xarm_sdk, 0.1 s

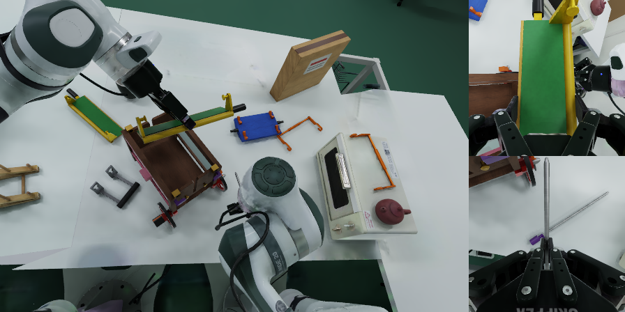R 311 -162 199, 9 -13 -99, 30 -94 15, 7. L 477 27 362, -30 -68 -67, -64 -38 67, 73. Camera 150 11 868, 43 -18 -89, -2 -98 19
right.set_servo_cartesian([311.3, -162.0, 198.5, 171.2, -2.9, 18.3])
right.set_gripper_position(66)
left.set_servo_cartesian([477.1, 27.4, 362.1, 135.3, -18.7, -41.8])
left.set_gripper_position(705)

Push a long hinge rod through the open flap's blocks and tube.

right.set_servo_cartesian([300.7, -161.1, 224.5, 166.5, -1.3, 30.9])
right.set_gripper_position(3)
left.set_servo_cartesian([485.5, 19.6, 351.6, 140.4, -25.8, -55.6])
left.set_gripper_position(316)
